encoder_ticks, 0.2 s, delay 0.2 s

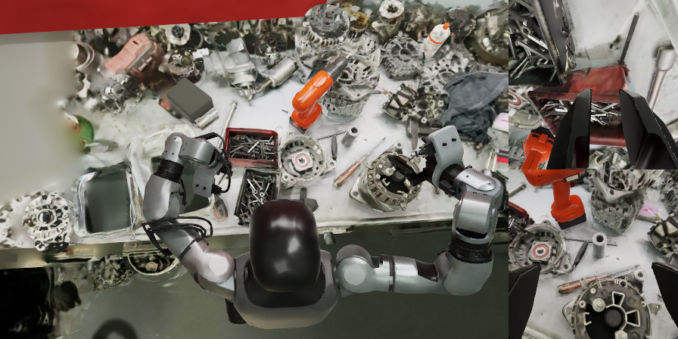R joints -131 -119 67 -4 65 81 59, 246 -274 285, 72 33 -61, 40 -92 -3, 82. L joints -89 61 -56 23 -4 -88 -92, 280 132 100, 10 -23 -97, 40 90 -17, 20. Camera 1 59 958, 30 -1 -95, -3 -100 0
557,695,2807,2000,2793,2965,2723,82,1036,2742,1405,2307,1998,1042,1004,20

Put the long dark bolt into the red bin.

557,695,2807,2000,2793,2965,2723,82,952,2656,1227,2360,2072,1020,1002,19
